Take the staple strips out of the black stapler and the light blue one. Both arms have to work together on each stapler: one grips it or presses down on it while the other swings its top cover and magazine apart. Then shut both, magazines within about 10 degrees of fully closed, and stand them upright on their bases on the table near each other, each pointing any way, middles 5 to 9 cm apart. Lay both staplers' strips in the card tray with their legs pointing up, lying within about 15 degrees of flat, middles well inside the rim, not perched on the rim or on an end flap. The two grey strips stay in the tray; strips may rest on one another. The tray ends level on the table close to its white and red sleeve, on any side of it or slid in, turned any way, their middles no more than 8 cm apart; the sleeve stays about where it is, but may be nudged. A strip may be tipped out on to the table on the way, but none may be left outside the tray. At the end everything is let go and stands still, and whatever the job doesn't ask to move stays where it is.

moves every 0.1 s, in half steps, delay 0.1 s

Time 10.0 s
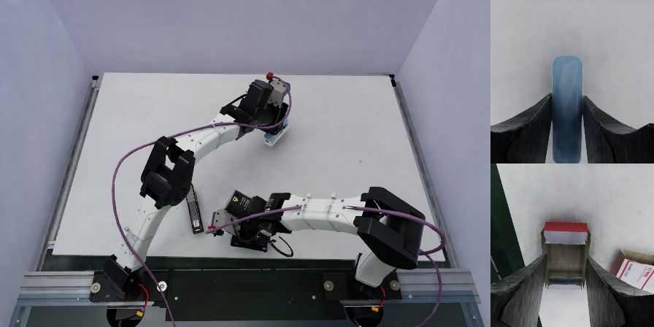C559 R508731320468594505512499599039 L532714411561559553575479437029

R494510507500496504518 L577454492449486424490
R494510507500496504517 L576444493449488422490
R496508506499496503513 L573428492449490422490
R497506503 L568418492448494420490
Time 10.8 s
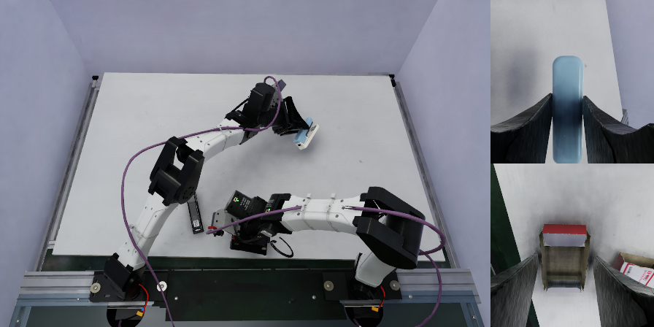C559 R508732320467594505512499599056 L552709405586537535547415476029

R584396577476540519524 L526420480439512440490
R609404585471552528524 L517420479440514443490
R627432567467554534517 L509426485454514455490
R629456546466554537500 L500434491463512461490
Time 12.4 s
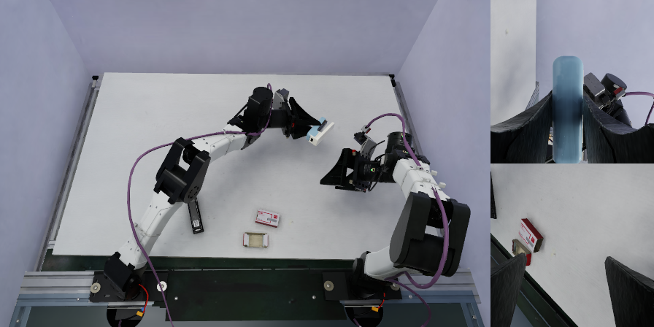C559 R564710359430559541568572512079 L558699398598516516513402516029

R571434608500550565500 L489478514502498495490
R570442605500546561500 L489478514502498495490
R556450593502540556500 L489478514502498495490
R546454585505534550500 L489478514502498495490
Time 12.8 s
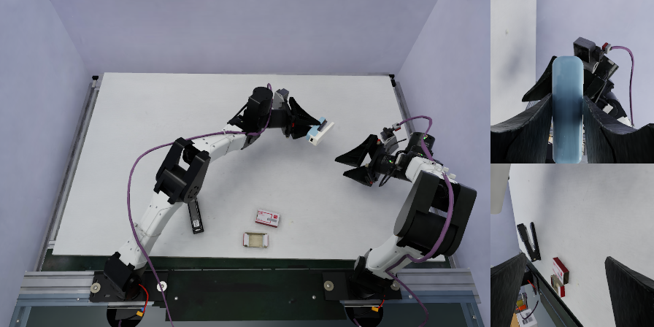C559 R575708372431543558546588489079 L558699399598516516513402516029

R529456570507528545500 L491480510504500494490
R515464555505524541500 L496482506504500494490
R507462545506522539500 L502484499
R499456542508518538500 L503486497
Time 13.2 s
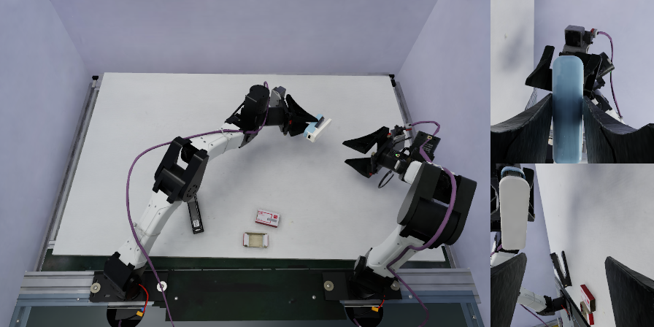C559 R579706382435532569525595480079 L556698401597514517511402516029

R494450535512516536500 L505488496
R486446532512514536500 L505490496
R476442526513510536500 L503490497
R476440526513510534500 L503490497
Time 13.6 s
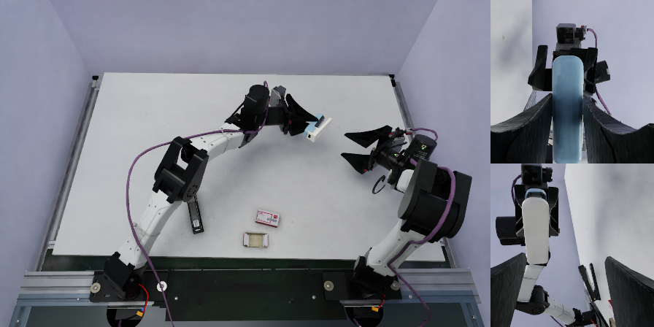C559 R578703386437520575505598479079 L556697401598514517511402516029

R477448527513508525500 L503490497
R479456531512506517500 L503490497
R489468525512504508500 L503490497
R496478517508504503500 L503490497
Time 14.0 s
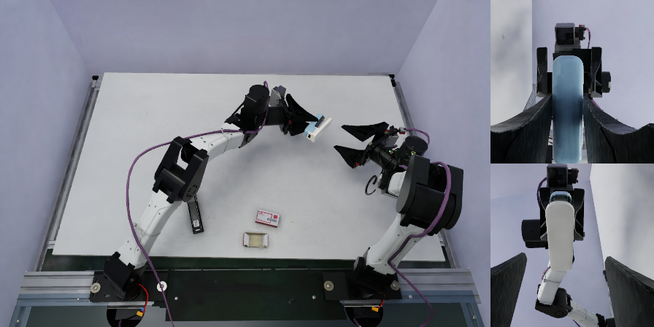C559 R573698389437510577491598481079 L556697401598513517511402516029

R505486511509504500500 L503492497
R506488508508502499500 L503494497
R505490507507502497500 L503496497
R503494507505502498500 L503496497
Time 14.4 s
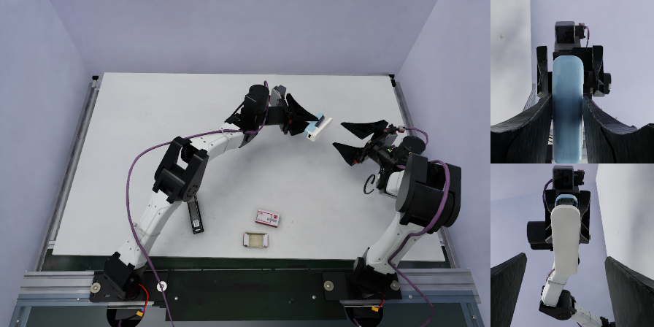C559 R573696390438507578489598482079 L557697401598513517510402515029

R503494507505502498500 L503496497
R503494507505500498500 L503498497
R502494505505500496500 L503498497
R502496505505500496500 L501496497
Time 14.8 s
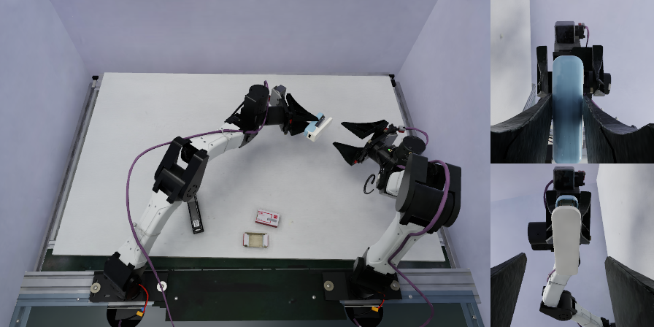C559 R573696390438507578489598482079 L557696401598512517510402515029

R502494505505500496500 L501498497
R502494505 L503496497
R502494505505500496500 L503498497
R502494505 L503498497
R502496505 L501498497
R502494505 L501498497
R494496520507500495500 L501498497
R487496534507500495500 L503498497
R474496555508500494500 L503498497
R465494570508502494500
R471492563508502494500
R478492553507504497500
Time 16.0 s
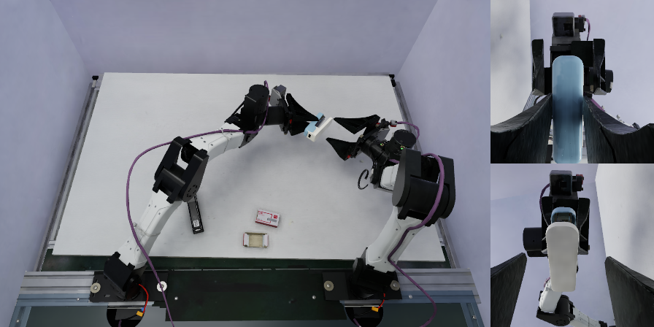C559 R568697396437507577490598483079 L557696401598512517510402515029

R496492537505506498500
R505494526504506498500
R505492515
R502494510501502502500
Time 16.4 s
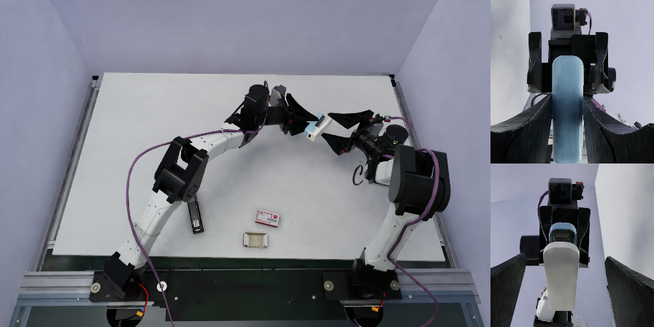C559 R565698400438507578491598483079 L557696401598512517510402515029

R501494508
R501492508
R501494508
R501494508
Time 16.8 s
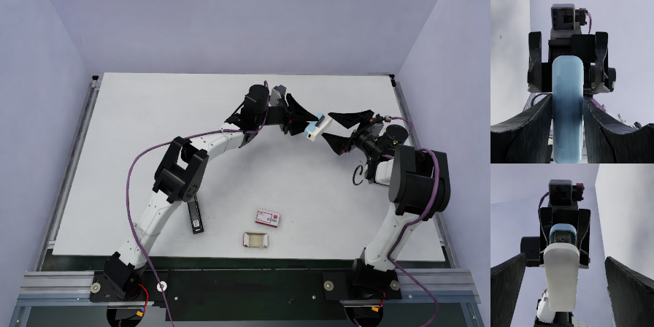C559 R565697400438507578491598483079 L557696401598512517510402515029

R501494508
R501494508
R501494508
R501494508
R501492508
R501492506
R499496503
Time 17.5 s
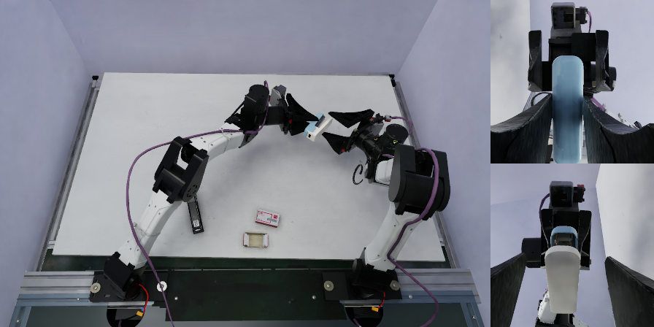C559 R566697401438507578490598483079 L557696401598512517510402515029

hold
hold
R500498500502500499460
R500498500502500499460
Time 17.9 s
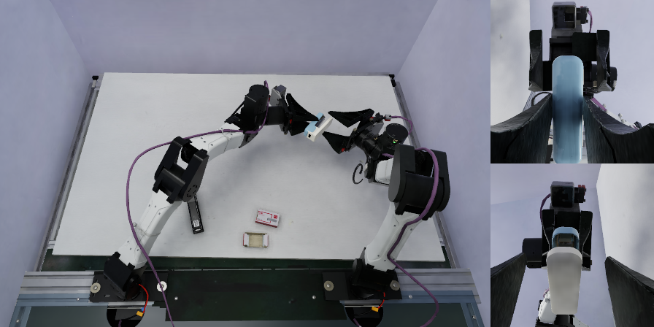C559 R566697401438507578490598483073 L557696401598512517510402515029

R500498500502500499460
R500498500502500499460
R500498500502500499464
R500498500500500500469
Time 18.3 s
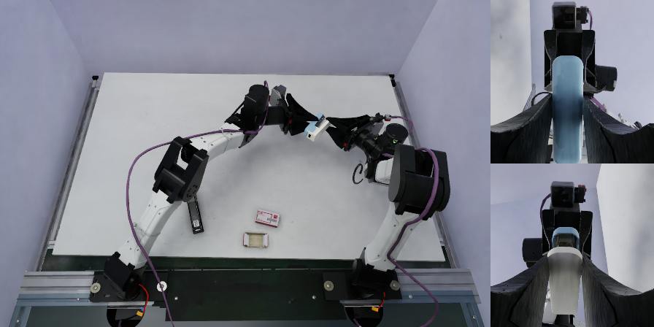C559 R566697401438507578490598483032 L557696401598512517510402515029

R500498500500500500469
R500498500500500500469
R504506498499506498490 L497508503499492503490
R507516495499512498490 L493518505499484503490
R511534491497522497490 L486536508501470506490
R517550484494532496490 L479552511500456509490
R522558480493540494490 L477562512500446511490
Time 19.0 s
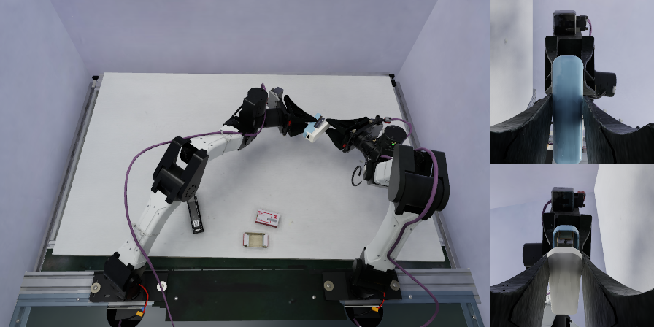C559 R566700401442509581490598482031 L555699401596514523510402517029

R526558480495546493490 L476562515505440511490
R527556482496548491490 L474558516507436510490
R525554482496548491490 L474556516507436512490
R524550481494546492490 L475552513505436515490
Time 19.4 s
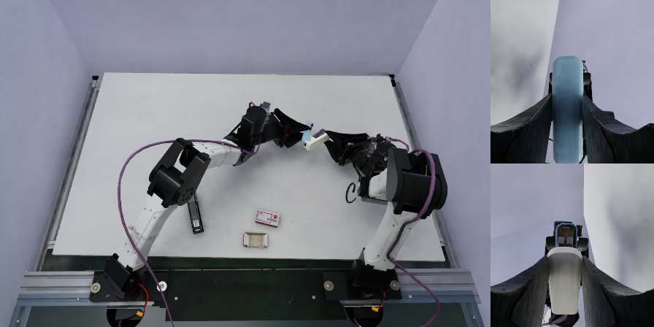C559 R568710397458516589489597477031 L551710402586520547511403522029

R522548480492546492490 L474550509504438518490
R518544477487542495490 L473546503499440522490
R516542476483540496490 L471544498495442524490
R513540475474536500490 L471540493487446530490
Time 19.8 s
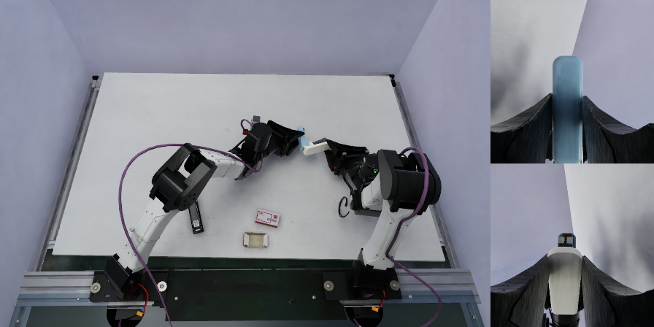C559 R570719395479524595488595473031 L548720404567528569512404527029

R511538471467534504490 L473538488479452533490
R507528471459528507490 L475528483471462534490
R506520469455522511490 L479518483467470534490
R505514472452516515490 L487510480462482534490
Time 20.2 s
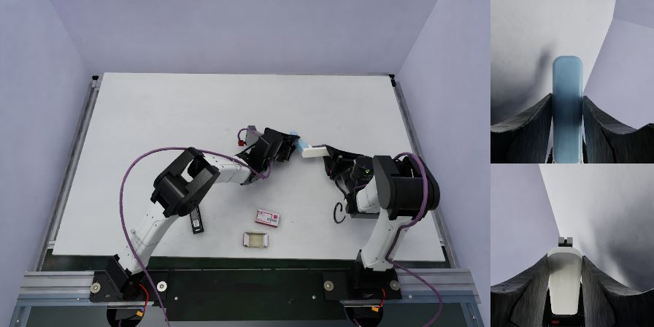C559 R571724392493538592483591461031 L545725404546542578517409539029

R502516475449510518490 L484510479458488534490
R493514479451504522490 L478510479455492533490
R490516476451502522490 L478510475455494531490
R492520473456500519490 L480516474458498525490
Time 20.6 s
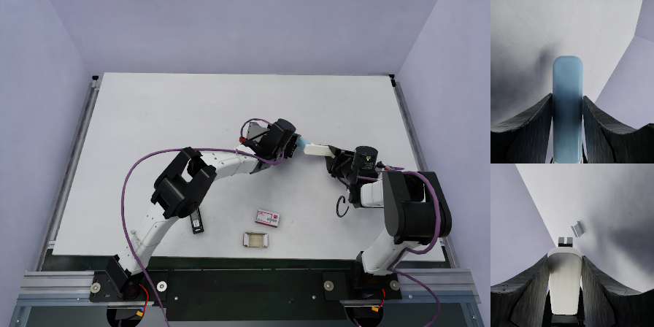C559 R571722391495554584474581447031 L544723404534559573525419553029

R496524471461500515490 L487524471464500518490
R503532468468500507490 L494536472472500510490
R507536466474502505490 L501542473478502505490
R509532470481502502490 L506536478484502503490
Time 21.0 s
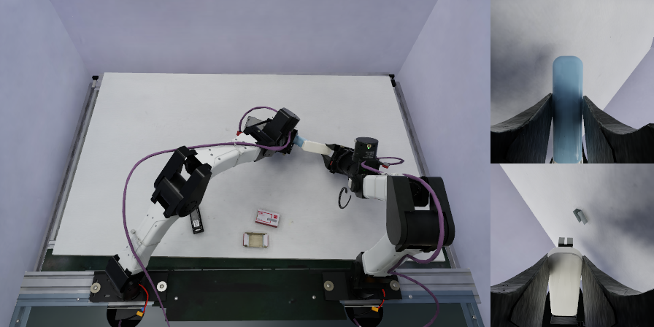C559 R569721391489562577470572438031 L541721403527570566530428563029

R509524476485502500490 L508526483489504500490
R511518480488504499490 L509522490492502501490
R512518482488504499490 L509520490494502501490
R512516484490504498490 L509518492494502501490
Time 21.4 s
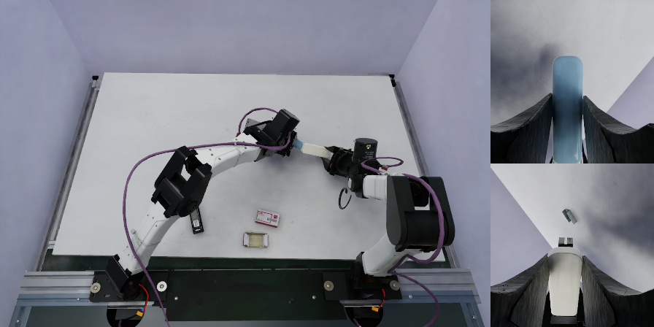C559 R568723390488565575469570435031 L541723402527572564531431565029

R515516485490504498490 L509518492494502501490
R514516483490504498490 L509518492494502501490
R515514485490504498490 L509518492496502500490
R512514484490504498490 L509518492
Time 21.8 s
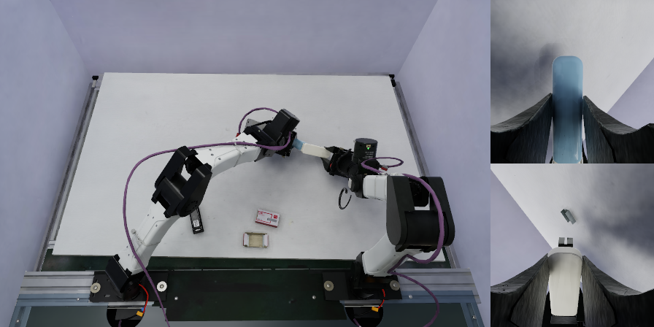C559 R568723390488565575469569435031 L541723401526572564531431565029

R513514485490504498490 L509518492
R513514485490504498490 L510518493
R515514485490504498490 L510518493
R515514485490504498490 L510518493
R513514485490504498490 L510518493
R513514485490504498490 L510518493
R513514485492504497490 L510516493
R513512485492504497490 L508514494
R511510486493502499490 L507510495
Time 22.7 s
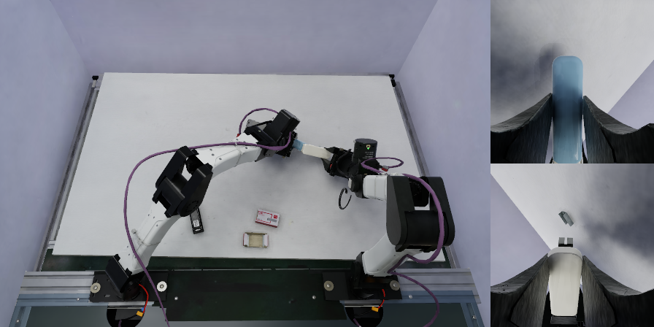C559 R569724389489566574469569434031 L542724401527573563531432566029

R510508487493502499490 L504508494
R510506489 L504506494
R508506488 L504506494
R509506490 L504504494
R509506490 L504506494
R509506490 L504506494
R510506489 L502506495
R510506489 L502506495
R510506489 L502506495
R509506490 L504504494
R509506490 L502506495
R506506489 L503504497
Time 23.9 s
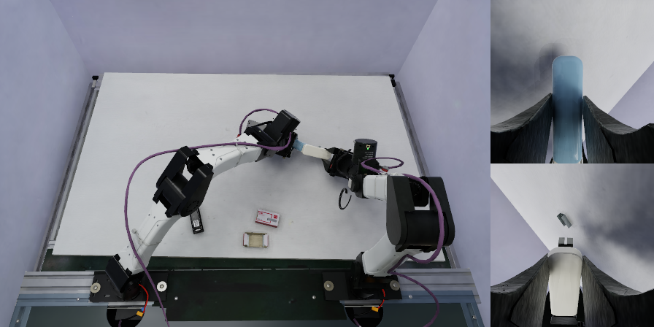C559 R569724389489567574469568434031 L542724401527573562531432566029

R507504490 L503504497
R507504490 L503502497
R507504490 L503502497
R507504490 L503502497
R507504490 L503502497
R507504490 L503502497
R507504490 L503502497
R505504491 L503502497
R506504493 L503502497
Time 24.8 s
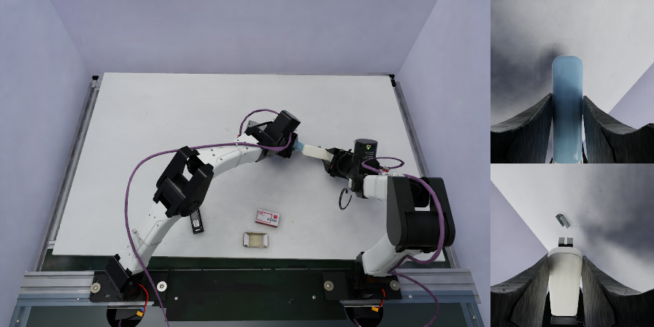C559 R569724389489567573469568433031 L542725401528574562531432567029

R504504494
R502506495
R502506495
R500490496 L500488500
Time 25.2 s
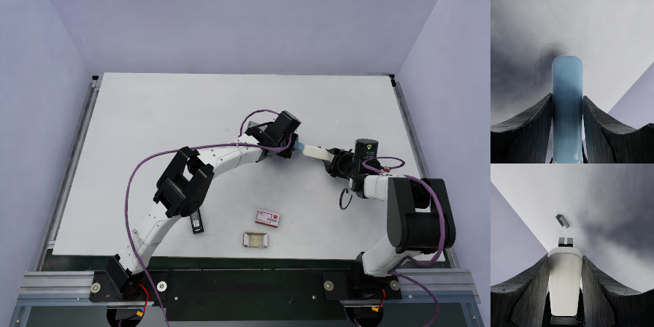C559 R570724388490568573470568433031 L542725400528574562531432567029

R500476496 L500474500
R499452503509494505490 L503446503504512489490
R497432512522486510490 L508422508509520481490
R491430524535476515490 L511418510515534469490
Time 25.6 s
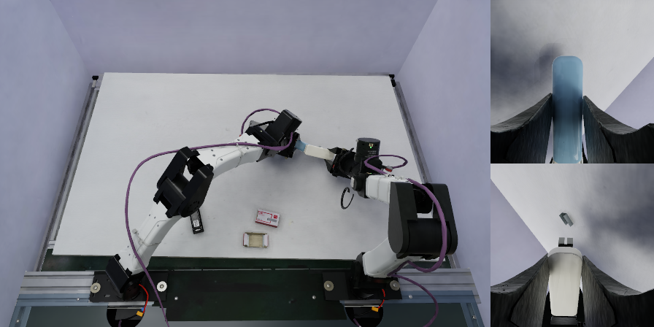C559 R571722388492568573470568433031 L544723400531573561530432567029

R480426535546466521490 L512412512520544461490
R473428542555458522490 L515410513526552456490
R470432546560456522490 L518416512528558455490
R470438541560454517490 L522424506531560456490
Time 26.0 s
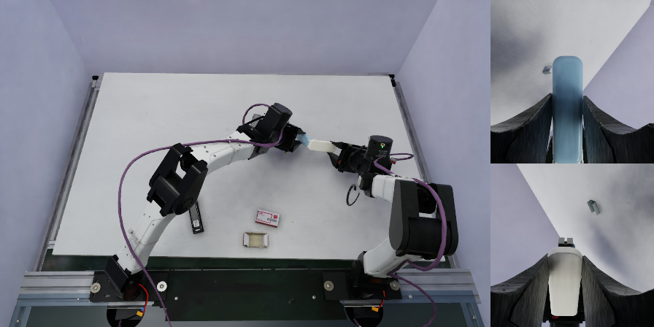C559 R571715391478555581474576441031 L548716401553562557527424559029

R469432540561452515490 L524422500533564455490
R473430538560452509490 L529424496532566453490
R472434536559450505490 L532432493532568453490
R472434532556450499490 L534436487532572453490
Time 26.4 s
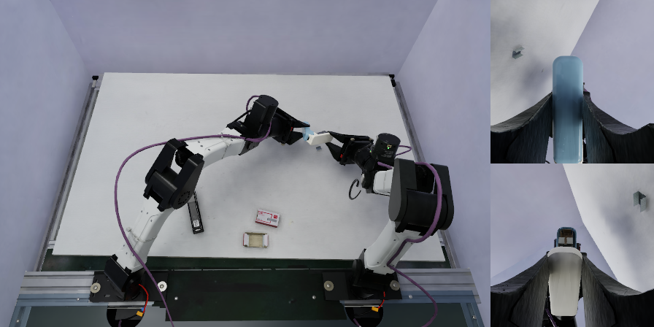C559 R569710397458533584477586455031 L551708403577545546523414545029

R473430527557450497490 L533432481535574456490
R469428520555450496490 L527432477535570461490
R466434513550450494490 L520438471533566466490
R469450505539458494490 L511454471526554474490
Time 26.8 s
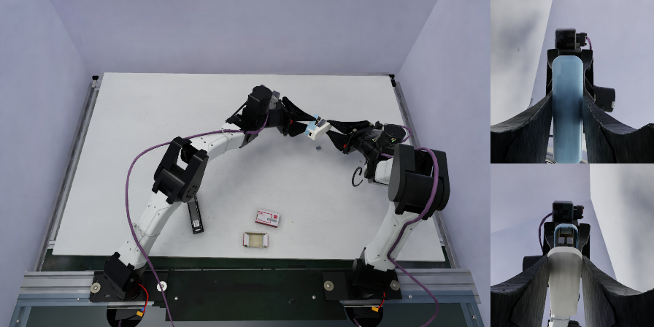C559 R568702404442515580485595471031 L556701405594523525515405528029

R471464498529466496490 L505468472520542480490
R477480493519478498490 L498482475513528490490
R481488491513484499490 L495492483508518494490
R484492494509488500540 L494494487505512498490
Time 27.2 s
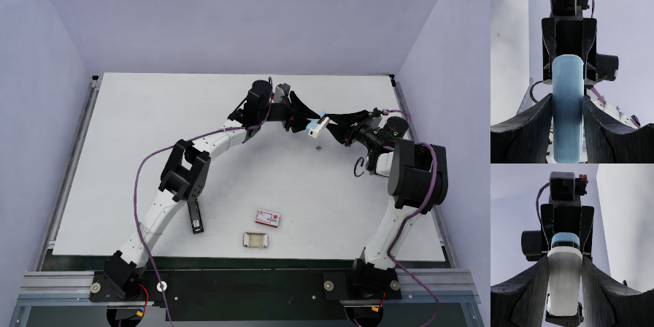C559 R566698405433507574490598481031 L558697402599512510510402518029

R487492495509490500540 L493494490505510498490
R488494497509492500540 L494496492505508498490
R488496497508492499518 L493500499505506498490
R488496497506492499514 L491500504
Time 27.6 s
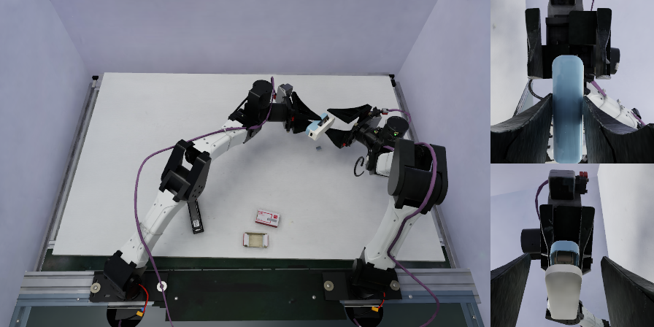C559 R565697404432507573490598482074 L559696400599511506510402517029

R488496497506492499508 L490502507
R488496497506492499500 L489504509
R488498497506492499500 L490506511
R488498497506494499500 L490506511
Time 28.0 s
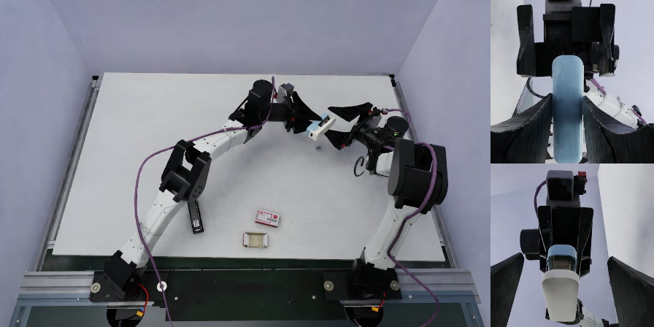C559 R565697404432507573490598482084 L559695400599510505509402516029

R502496484506494499500 L476506519503498501490
R517496473506494499500 L462508528
R529500496494502501500 L458508529506482515490
R537504521482512499500 L457508527511466526490
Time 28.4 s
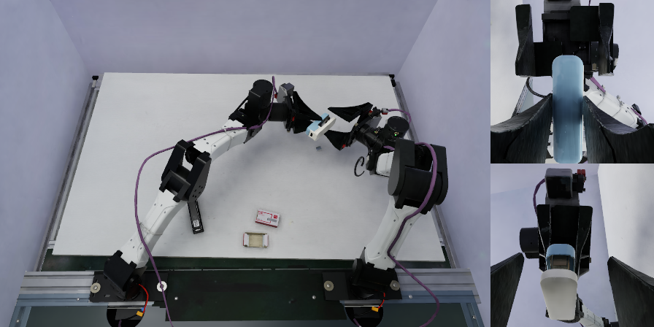C559 R566697404431507572490598481084 L559695399599510504509402516029

R524510555470520496460 L451510517518452542490
R509506586466526491460 L448480510529444551490
R500504600465532485466 L437470490536448558490
R492510602463532479493 L429500472534450568490
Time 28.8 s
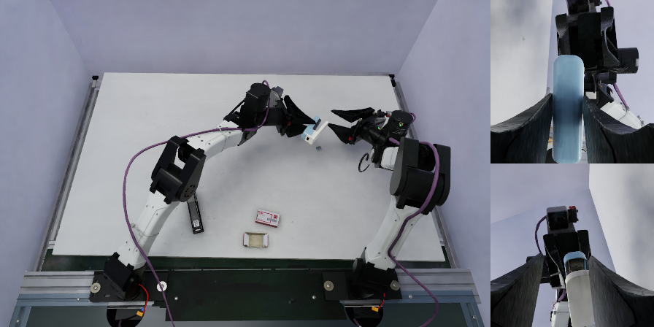C559 R571700412439519577487593466045 L554699400594526523524404514029

R477542578452528475500 L410532459531456576490
R479564562444528472500 L391550456529458581490
R481582541438526464500 L364554454531464585490
R483598525434524459500 L347548455533466586490
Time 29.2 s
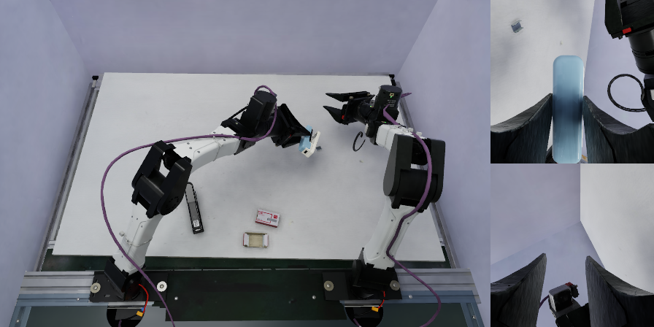C559 R569699425453539579492587452040 L547702390577549542551414507029

R483604501432520453500 L332540449533472586490
R485604480430516450500 L324534446534476588490
R490594456429512444500 L313534442532482589490
R494586441430508439500 L306536441529484592490
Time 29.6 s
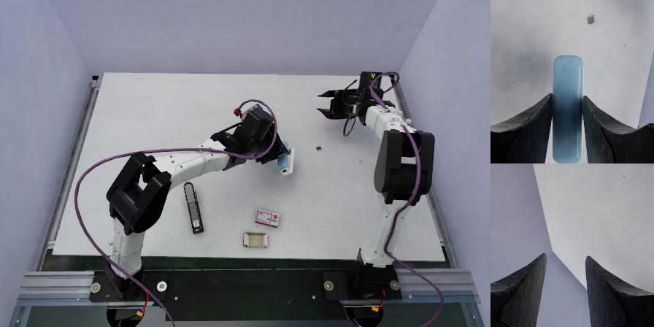C559 R565707428471568567502570429040 L529708380551565556578437503029

R502574419432502434500 L297540440527486593490
R507566405432498429500 L293540440526488594490
R517554390431492427500 L304542446523490588490
R524542385433488427500 L315542452523492582490
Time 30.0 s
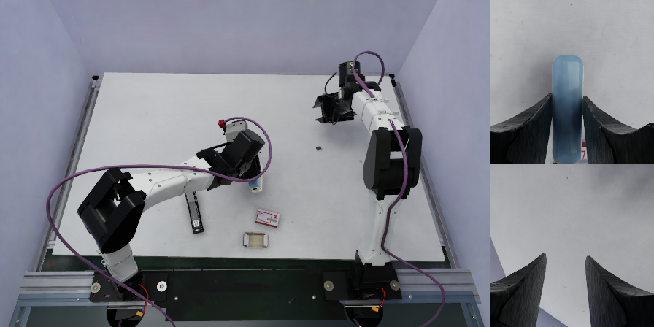C559 R563713421494589545518545413040 L507712369524571566595469499029

R529536387438486429500 L359542472516492563490
R534534389443484433500 L396544487511492545490
R530546415456488449500 L428528501508492529490
R526554440469490463500 L444516502507492521490
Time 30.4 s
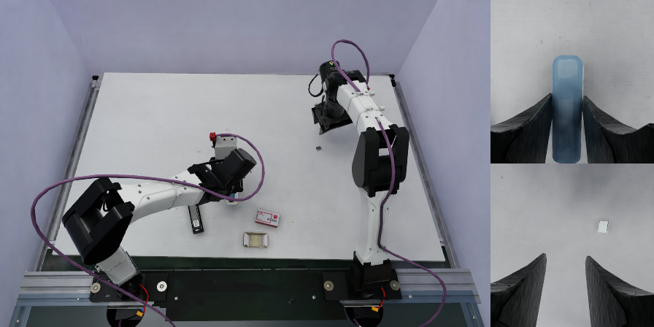C559 R565715408520596522533515407040 L492718364508571570600491498029

R521546467481494476500 L453510503505494517490
R515540478486496484500 L453508503505494517490
R509536481488496488500 L455508502505494517490
R505536481489496490500 L454510500504494518490
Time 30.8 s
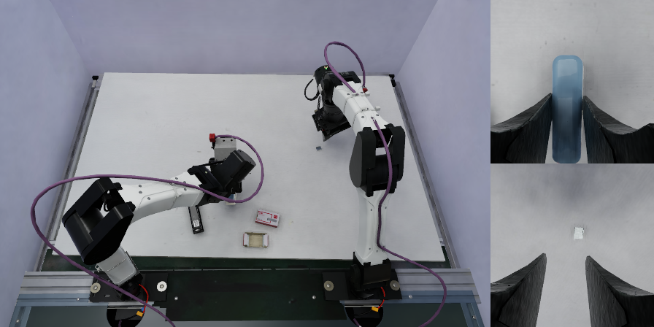C559 R567717404527595517535506407040 L492718364507570571600492498029

R505536481489498490500 L452510501504494518490
R503534481489498490500 L454510498503494516490
R502532484490498491500 L454510498503494516490
R502532484490498491500 L454510498503492516490
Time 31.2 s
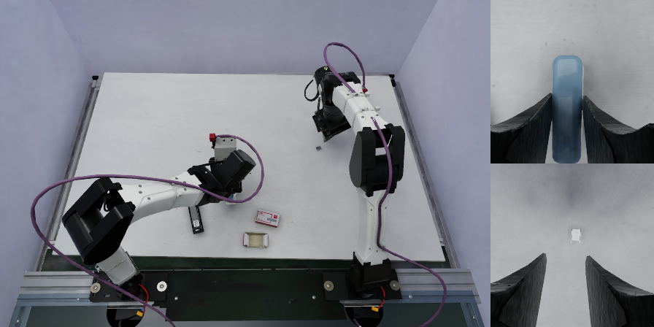C559 R567717404528595516536505407040 L492718364507570571600493498029

R502532484490498491500 L454510500503492516490
R500532485490498491500 L454510498503492516490
R500532485490498491500 L454510498503492516490
R502532484490498491500 L454510498503492516490
R500530485490498493500 L454510498503492516490
R500530485490498493500 L454510498503492516490
R500530485490498493500 L458508499502494514490
R500530485490498493500 L467504499503496512490
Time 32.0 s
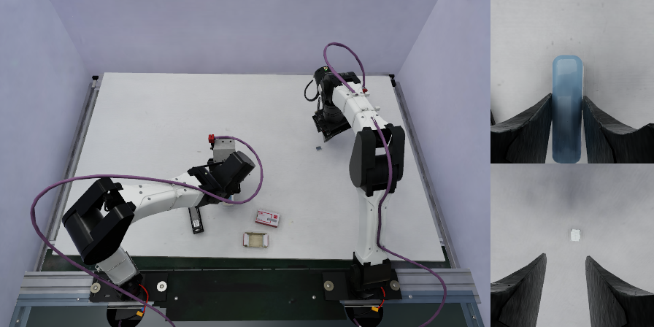C559 R568717404528595516536505407040 L489720364504570572600496499029

R500530485490498493500 L478496501501498508490
R500530485490498493500 L487494499
R500524489493498494500 L487492501
R500512496 L489492500
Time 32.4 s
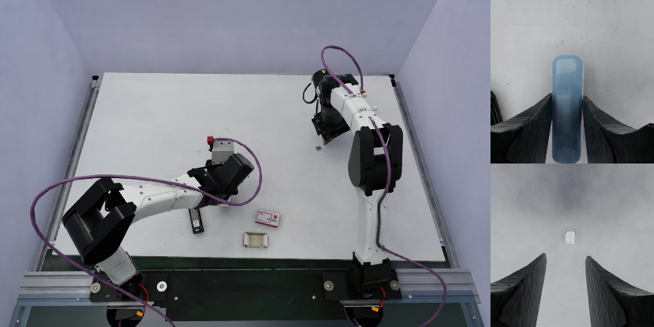C559 R567720402530594513536501407040 L488721364501569572600499500029

L489492500
L489492500
L489492500
L489492500
L491492500
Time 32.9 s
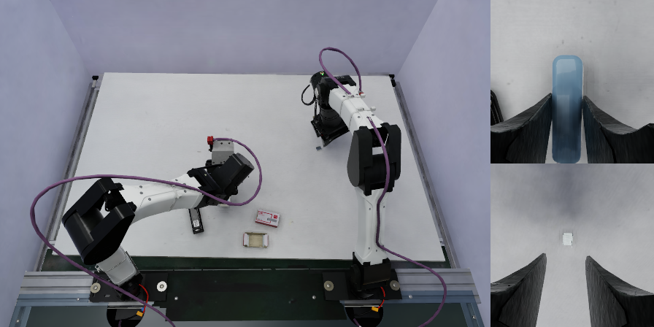C559 R567721402531594512537500407040 L487721364501569572600499500029

L491492500
L492494501
L494494501
L494496501
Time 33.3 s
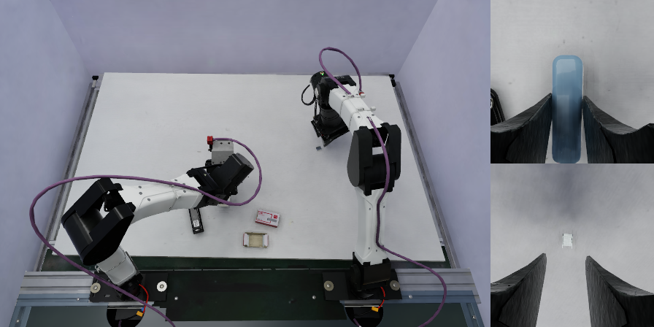C559 R568721402531594512537500407040 L487720363500569572600500500029

L494496501
L494496501
L494496501
L494496501
L494496501
L496496502
L496498502
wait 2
